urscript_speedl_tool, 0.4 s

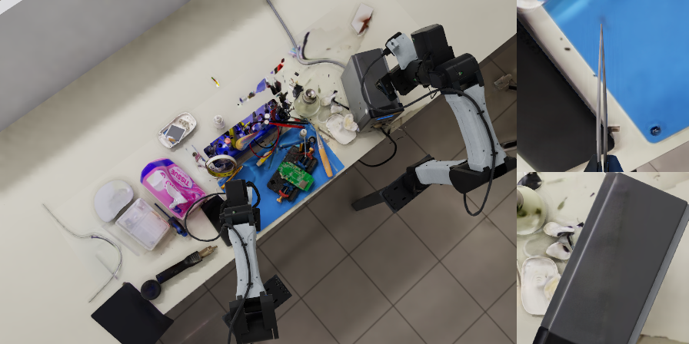R 348 1076 440, -28 90 34, 78 1 63, 98. L -48 1298 71, -1 100 2, 100 1 3, 3. Camera 1373, 0 99 17, 100 0 0

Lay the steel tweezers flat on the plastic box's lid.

speedl(in_tool([0.000, 0.000, 0.000, 0.00, 0.00, 0.00]), a=5) # right
rq_move(0) # right
speedl(in_tool([-0.163, -0.230, -0.032, -0.01, 0.01, -0.74]), a=5) # left
rq_move(255) # left
